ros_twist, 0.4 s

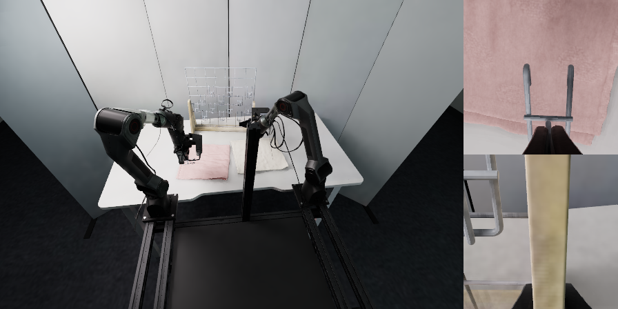R 475 -149 88, 91 -11 -41, -12 -99 1, 11. L 203 211 108, 13 -6 -99, -99 0 -13, 2. Camera -487 81 780, 71 -8 -70, -11 -99 0

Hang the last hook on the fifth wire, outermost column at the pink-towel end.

right_twist: {linear: {x: 0.000, y: 0.000, z: 0.000}, angular: {x: 0.00, y: 0.00, z: 0.00}}
right_gripper: {position: 0.000}
left_twist: {linear: {x: 0.135, y: -0.013, z: 0.091}, angular: {x: -0.66, y: -0.51, z: 0.80}}
left_gripper: {position: 0.000}
